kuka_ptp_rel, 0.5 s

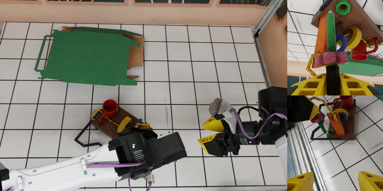R joints -7 65 61 -80 -52 -62, 192 -204 227, 17 76 -62, 86 -43 -29, 50. L joints -72 103 92 -66 -34 104, 206 -23 186, 59 1 -81, -12 99 -7, 13. Camera 1 -4 859, 44 -5 -90, -3 -100 5

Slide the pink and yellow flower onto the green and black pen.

R: PTP_REL {A1 0.00, A2 0.02, A3 0.00, A4 0.00, A5 0.25, A6 0.00}
R: GRIP(49.7)
L: PTP_REL {A1 0.10, A2 0.12, A3 -1.63, A4 1.70, A5 0.26, A6 0.28}
L: GRIP(0.0)
